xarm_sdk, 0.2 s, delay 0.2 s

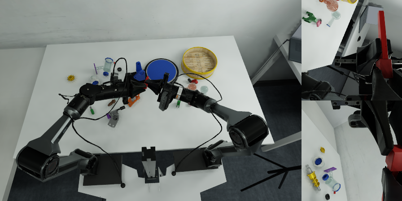R 276 -6 283, 40 91 5, 37 -22 90, 7. L 245 16 301, 28 -90 -33, 37 -22 90, 13. Camera -144 -4 924, 46 -1 -89, -6 -100 -1
right.set_servo_cartesian([275.5, -6.0, 283.1, 86.8, -25.4, 157.6])
right.set_gripper_position(57)
left.set_servo_cartesian([244.5, 16.3, 301.2, 110.4, 15.9, 23.1])
left.set_gripper_position(115)

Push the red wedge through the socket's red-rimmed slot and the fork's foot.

right.set_servo_cartesian([275.6, -5.9, 283.3, 86.7, -25.4, 157.6])
right.set_gripper_position(170)
left.set_servo_cartesian([244.6, 16.2, 301.2, 110.3, 15.9, 23.1])
left.set_gripper_position(0)
